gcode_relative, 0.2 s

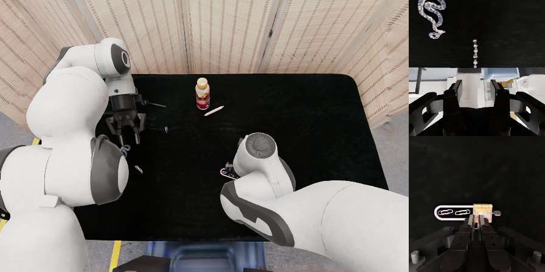R 421 -89 50, 0 1 -100, -23 -97 -1, 7. L 488 313 138, -83 -21 -52, 22 -97 4, 42. Camera 237 12 857, 38 5 -92, 11 -99 -2

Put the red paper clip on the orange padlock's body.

T1 G91 G1 X0.4 Y0.0 Z-3.9 A0.1 B0.1 C-0.2 S0.0
